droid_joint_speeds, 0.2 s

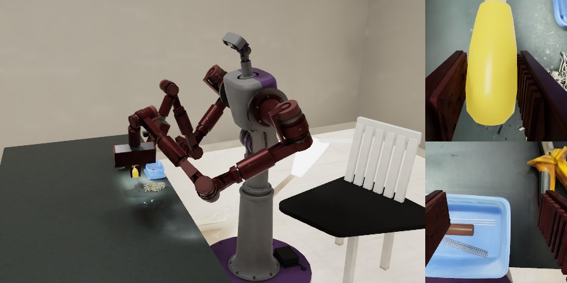R joints 146 -103 -102 -113 -9 134 7, 470 -148 96, 42 3 -91, 6 -100 -1, 51. L joints 15 97 -43 -75 -61 98 29, 549 -5 61, -3 -44 -90, -100 4 1, 25. Base. Camera 771 1703 820, -29 -89 -34, -95 31 0

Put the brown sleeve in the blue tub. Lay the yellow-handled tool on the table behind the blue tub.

[-0.17, 0.51, 0.43, -0.47, 0.34, -0.26, -0.39, 0.46, -0.19, 0.47, 0.40, 0.46, 0.24, -0.17, -0.31, 0.86, 0.000, 0.000, -0.01]
